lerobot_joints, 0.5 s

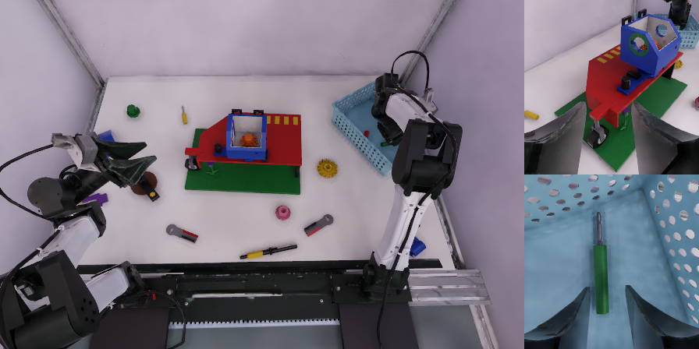R joints -8 128 99 -44 42 61, 453 -461 47, 11 -68 -72, -97 -23 6, 33. L joints 24 67 20 73 74 -25, 284 251 251, 62 -77 14, -78 -62 0, 41. Camera -89 -10 837, 47 -2 -88, -2 -100 1
{"right_j1.pos": -8.1, "right_j2.pos": 128.4, "right_j3.pos": 98.7, "right_j4.pos": -44.5, "right_j5.pos": 41.8, "right_j6.pos": 61.1, "right_grip.pos": 39, "left_j1.pos": 24.2, "left_j2.pos": 67.2, "left_j3.pos": 19.9, "left_j4.pos": 73.2, "left_j5.pos": 73.8, "left_j6.pos": -25.1, "left_grip.pos": 48}

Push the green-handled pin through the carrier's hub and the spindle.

{"right_j1.pos": -9.3, "right_j2.pos": 130.5, "right_j3.pos": 99.5, "right_j4.pos": -41.8, "right_j5.pos": 40.8, "right_j6.pos": 59.3, "right_grip.pos": 40, "left_j1.pos": 24.2, "left_j2.pos": 67.2, "left_j3.pos": 19.9, "left_j4.pos": 73.2, "left_j5.pos": 73.8, "left_j6.pos": -25.1, "left_grip.pos": 48}
